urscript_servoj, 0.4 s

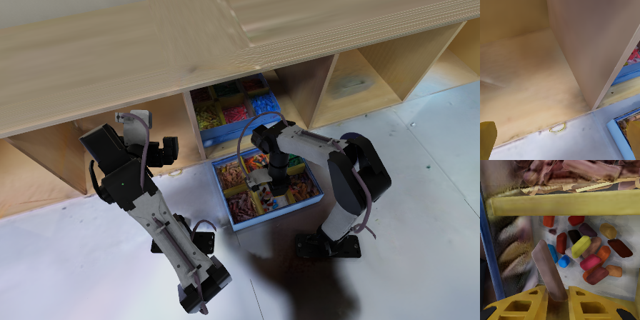R joints 38 95 63 -71 -11 -70, 158 -63 79, -30 1 -95, 91 30 -29, 13. L joints 41 40 66 -66 33 26, 192 279 319, 84 2 -55, 2 -100 -2, 94. Camera -177 30 872, 49 3 -87, 3 -100 -2
servoj([0.6672, 1.6639, 1.0935, -1.2417, -0.1885, -1.2259]) # right
rq_move(219) # right
servoj([0.7174, 0.6985, 1.1468, -1.1545, 0.5713, 0.4518]) # left
rq_move(0) # left

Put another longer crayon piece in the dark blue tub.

servoj([0.6943, 1.5559, 1.0275, -1.1851, -0.1415, -1.1699]) # right
rq_move(233) # right
